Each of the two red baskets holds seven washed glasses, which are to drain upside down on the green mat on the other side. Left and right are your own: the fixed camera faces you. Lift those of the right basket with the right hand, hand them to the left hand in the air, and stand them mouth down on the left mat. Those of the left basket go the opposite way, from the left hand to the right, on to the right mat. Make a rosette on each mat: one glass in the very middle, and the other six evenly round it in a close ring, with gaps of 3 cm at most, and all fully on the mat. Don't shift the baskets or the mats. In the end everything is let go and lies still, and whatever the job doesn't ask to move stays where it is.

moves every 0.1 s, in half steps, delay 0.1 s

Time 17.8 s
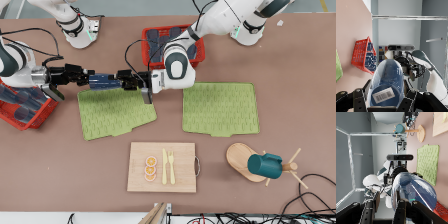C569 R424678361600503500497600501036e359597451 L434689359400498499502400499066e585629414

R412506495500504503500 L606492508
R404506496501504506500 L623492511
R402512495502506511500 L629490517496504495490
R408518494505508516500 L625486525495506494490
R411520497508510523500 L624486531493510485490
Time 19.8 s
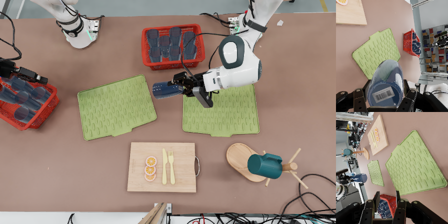C569 R362693364579560489445579527036e352593467 L502699352417554511449417524066e609603434

R407510501508520536500 L622508530496508465490
R408510504508518536500 L621508531497508463490
R409508503508518536500 L622508533497508463490
R409508503508518533500 L621508534497508463490
R409508503508518533500 L621508534497508463490
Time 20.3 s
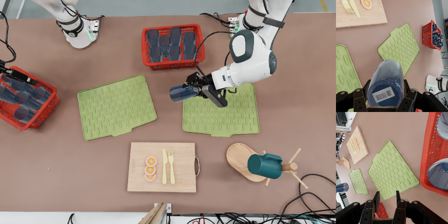C569 R346697365564576488432563537036e352593469 L520702350431572511434432533066e612600439

R409510503508518533500 L623508535497508463490
R409510503507518535500 L623508535499506464490
R410508501507518535500 L626508535499506464490
R411508499507518535500 L626508535497506463490
R411508499507518535500 L626510535497506463490
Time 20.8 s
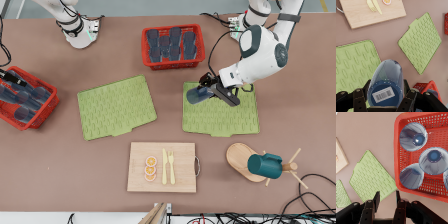C569 R330701367547588490424546546036e352593469 L538705349449586509424450541066e614598443

R410508498507518535500 L624510537497506463490
R410510498507516535500 L624510537497506463490
R409512495507516535500 L624510537496506462490
R409514495508516536500 L626508535496504462490
R409516493510516534500 L624512537496504462490
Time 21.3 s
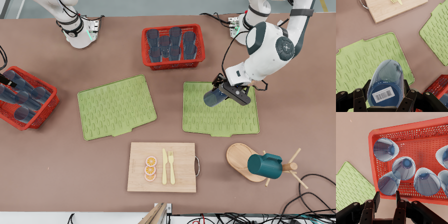C569 R315704369527596493420526554036e352593469 L556708347469595506418470550066e616597447

R407520491510516534500 L624516537496504462490
R404522489508516530500 L622526537496504462490
R403524486506514529500 L618536535494502464490
R402524488505512524500 L610550533495500469490
R403524486503510520500 L601560532496500475490
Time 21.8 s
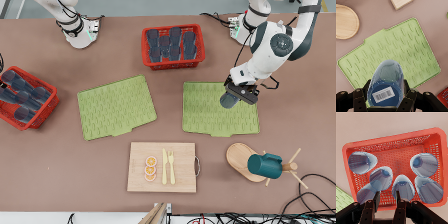C569 R300707370508600499421507561036e351594466 L573713347490599502417491556066e617596449

R405526487501508516500 L586572531499498482490
R409526488500506510500 L572576530501498486490
R427522488500504507500 L555564526500496490490
R438524487498502506500 L545560523502496491490
R449524485496500505500 L541552522502494494490
